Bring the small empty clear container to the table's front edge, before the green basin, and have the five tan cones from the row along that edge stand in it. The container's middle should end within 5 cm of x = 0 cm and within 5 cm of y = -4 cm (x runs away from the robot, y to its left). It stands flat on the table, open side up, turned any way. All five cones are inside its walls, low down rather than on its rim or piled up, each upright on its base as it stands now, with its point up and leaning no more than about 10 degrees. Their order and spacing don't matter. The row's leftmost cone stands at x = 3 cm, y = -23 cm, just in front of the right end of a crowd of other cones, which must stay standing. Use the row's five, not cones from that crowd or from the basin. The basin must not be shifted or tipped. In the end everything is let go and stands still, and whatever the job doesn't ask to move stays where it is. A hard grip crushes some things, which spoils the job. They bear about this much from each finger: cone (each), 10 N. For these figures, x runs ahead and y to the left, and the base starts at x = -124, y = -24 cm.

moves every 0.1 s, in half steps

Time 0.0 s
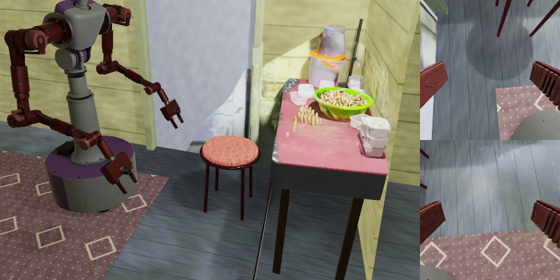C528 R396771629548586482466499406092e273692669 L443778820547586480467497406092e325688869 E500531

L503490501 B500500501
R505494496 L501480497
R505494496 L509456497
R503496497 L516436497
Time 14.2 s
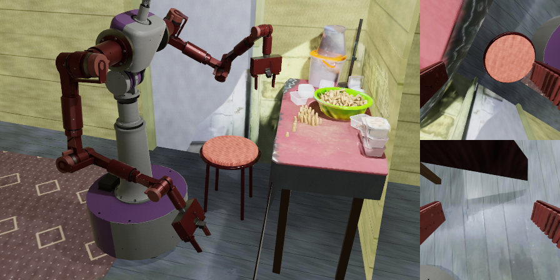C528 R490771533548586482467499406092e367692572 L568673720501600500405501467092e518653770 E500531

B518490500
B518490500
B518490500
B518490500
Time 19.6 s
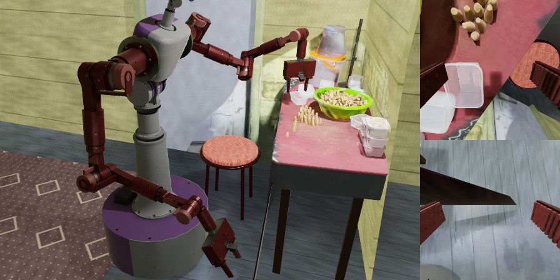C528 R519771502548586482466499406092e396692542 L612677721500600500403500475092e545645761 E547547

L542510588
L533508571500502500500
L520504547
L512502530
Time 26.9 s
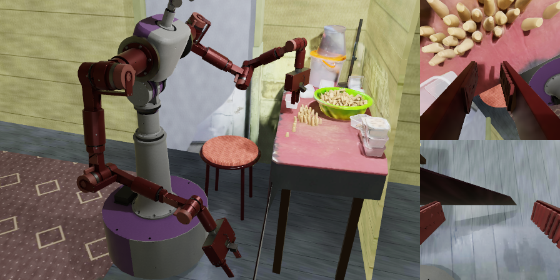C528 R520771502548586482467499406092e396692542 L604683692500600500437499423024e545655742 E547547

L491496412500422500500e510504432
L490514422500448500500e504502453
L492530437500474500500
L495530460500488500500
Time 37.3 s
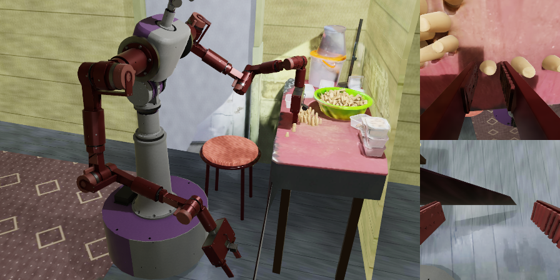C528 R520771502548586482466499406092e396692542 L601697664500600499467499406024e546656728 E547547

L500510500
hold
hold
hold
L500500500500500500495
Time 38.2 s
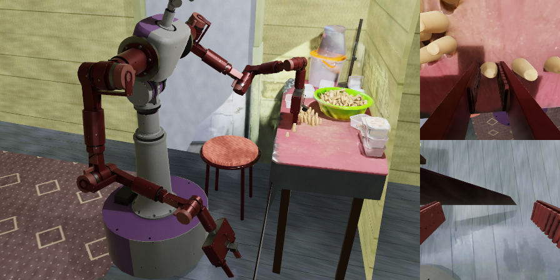C528 R520771502548586482466499406092e396692542 L601698664500600499467499406017e546656728 E547547

hold
hold
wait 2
L500482500
L500464500
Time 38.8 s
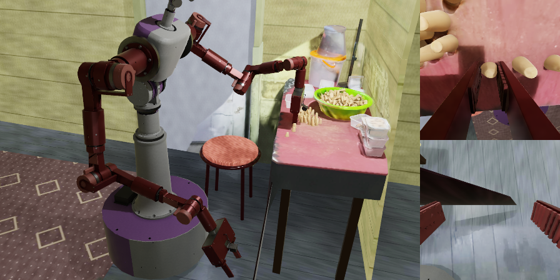C528 R520771502548586482466499406092e396692542 L601696665500600500467500406016e546656728 E547547

L501440507
L504424515
L505442518
L505464518
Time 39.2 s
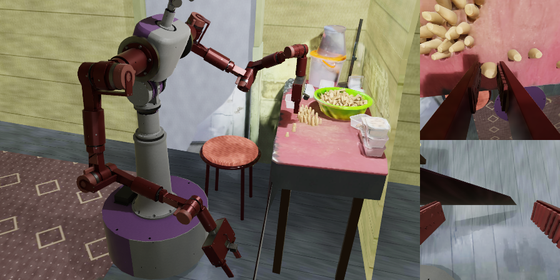C528 R520771502548586482466499406092e396692542 L601683667500600499467500406016e550651728 E547547

L502486510
L501496503
hold
hold
L504500515
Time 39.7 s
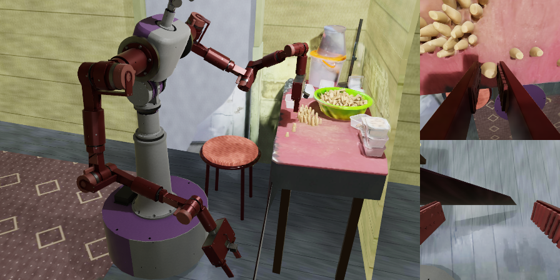C528 R520771502548586482466499406092e396692542 L601682668500600499467499406016e550651730 E547547

L507500532
L513498570500494500500
L520496602500492500500
L525496625500492500500
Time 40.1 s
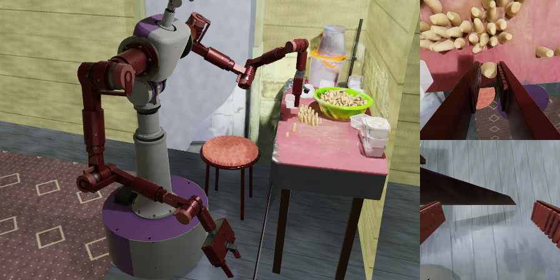C528 R519771502548586482466499406092e396692542 L605681684501600499470499405016e549651740 E547547

L526496634500492500500
L524500628500492500500
L522502618500492500500e482484580
L514512588502494501500e484488563
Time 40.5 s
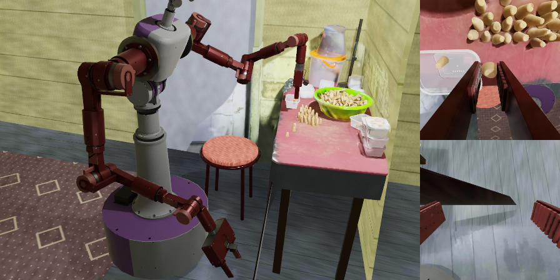C528 R520771502548586482466499406092e396692542 L610681709501600499475499403016e545649756 E547547

L510520564
L504520537
L500516524
L499508511
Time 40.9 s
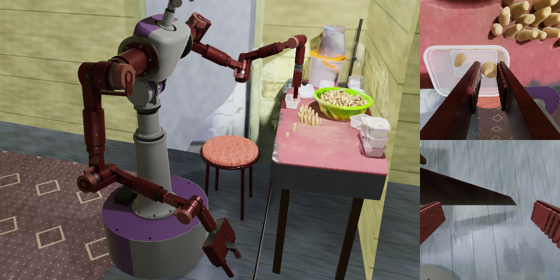C528 R520771502548586482467499406092e396692542 L610685717500600500476500403016e542649762 E547547

L500502504
hold
hold
L499512502
L498524504
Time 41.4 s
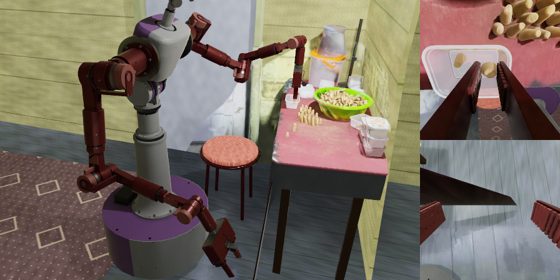C528 R520771502548586482467499406092e396692542 L610686717500600500476500403016e541650762 E547547

L499542506
L499554506
L497544505
L498530504
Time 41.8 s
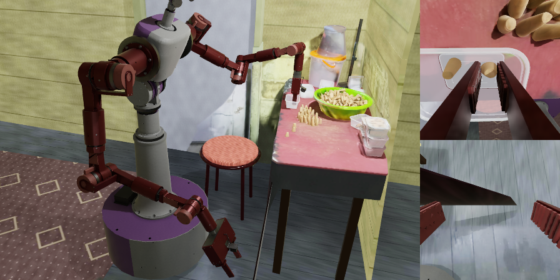C528 R520771502548586482467499406092e396692542 L610695718500600499476499403016e538653763 E547547

L499520502
L499516502
L499508502
hold
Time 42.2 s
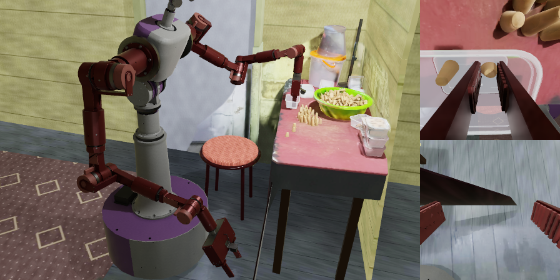C528 R520771502548586482467499406092e396692542 L610697719500600499476500403016e538653764 E547547

hold
hold
L500500500500498500505
L500500500500498500505
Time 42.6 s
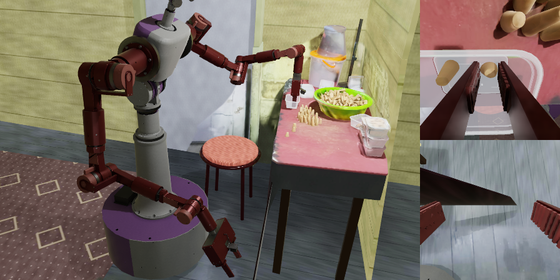C528 R520771502548586482467499406092e396692542 L610697719500600499476500403020e538653764 E547547

hold
hold
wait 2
L500490500
L500480500
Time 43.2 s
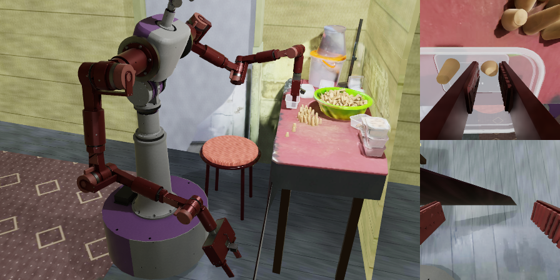C528 R520771502548586482467499406092e396692542 L610697719500600500476500403021e538653764 E547547

L500454500
L500430500
L497428479498502499500
L494436457
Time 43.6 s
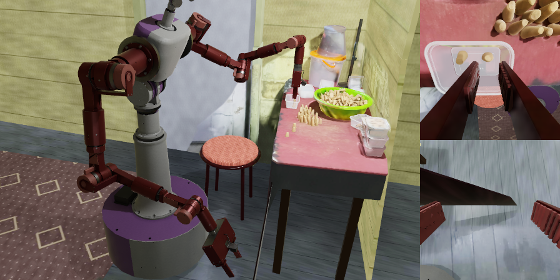C528 R520771502548586482467499406092e397692542 L609683717500600500476500403021e542650761 E547547

L485462420500504500500
L479486390500506500500
L476500373500508500500
L475502371500508500500
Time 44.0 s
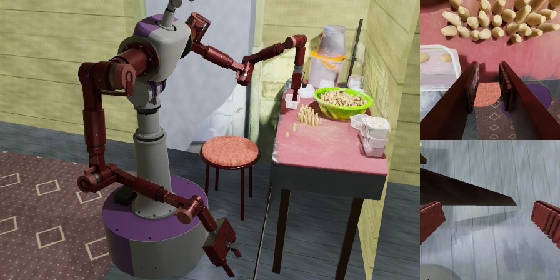C528 R520771503548586482467499406092e397692542 L605680694500600499473499404021e547650748 E547547

L475502371500508500500
L475502371500508500500
L476506380500506500500
L477510389498506499500
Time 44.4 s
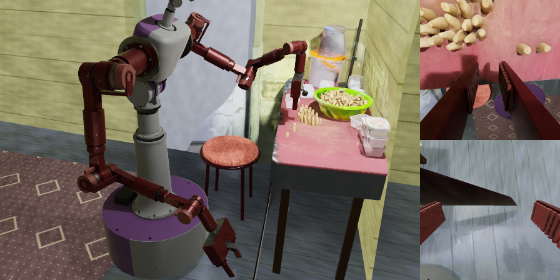C528 R520771503548586482467499406092e397692542 L600681669500600500468500405021e550650731 E547547

L486522418e504496455
L491534445e500500473
L494530471
L495520482
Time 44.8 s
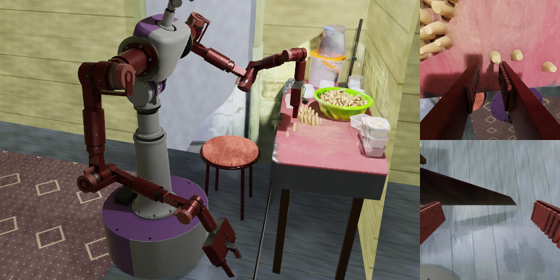C528 R520771502548586482467499406092e396692542 L598686658501600499467499406021e550650725 E547547

L499510493
L499504497
hold
hold
L500512496502500501505
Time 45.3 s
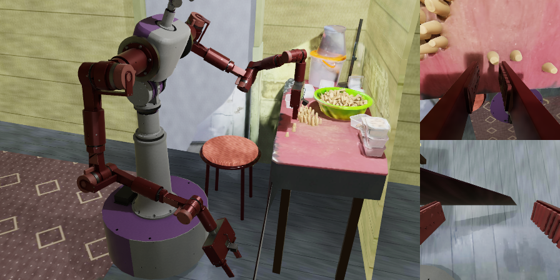C528 R520771502548586482467499406092e396692542 L598688657500600499467499406022e550651724 E547547

L499526493502500501505
L500538491
L500548491
L498536495
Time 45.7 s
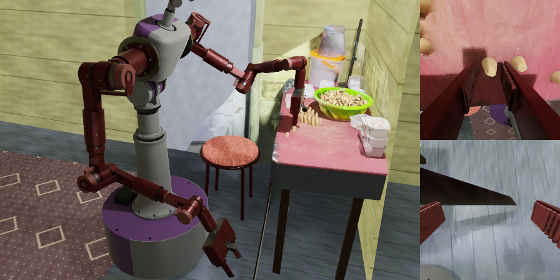C528 R520771502548586482467499406092e396692542 L598695655500600500467500405025e548653724 E547547

L496522498
L498510499
hold
hold
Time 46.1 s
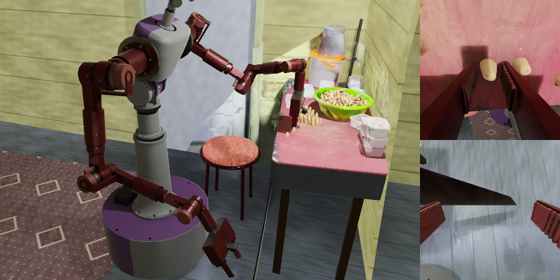C528 R520771502548586482467499406092e396692542 L598697655500600500467500405025e548654724 E547547

hold
L500500500500500500495
L500500500500500500495
L500500500500500500495
L500500500500500500495
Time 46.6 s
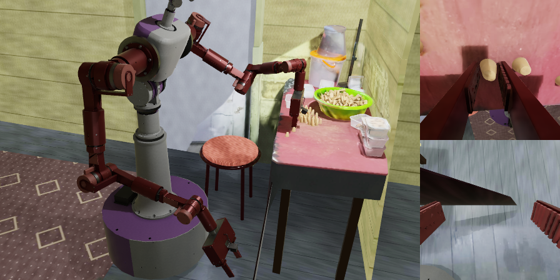C528 R520771502548586482467499406092e396692542 L598697655500600500467500405019e548654724 E547547

L500500500500500500495
L500500500500500500495
L500502500500500500495
hold
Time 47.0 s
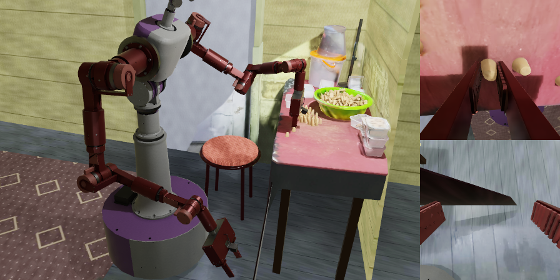C528 R520771502548586482467499406092e396692542 L598697655500600500467500405015e548653724 E547547

hold
hold
L500482500500500500509
L500464500
L503440508
